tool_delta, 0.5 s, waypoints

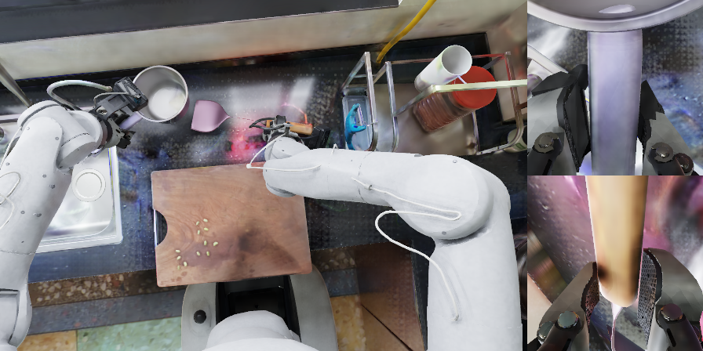R 49 844 223, -4 81 59, -16 57 -80, 25. L -324 782 196, 7 95 29, 68 17 -72, 24. Camera 889, 2 99 10, 100 -2 0

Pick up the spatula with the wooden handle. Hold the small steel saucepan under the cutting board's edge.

R461477456499486469475 L466561437497516512476
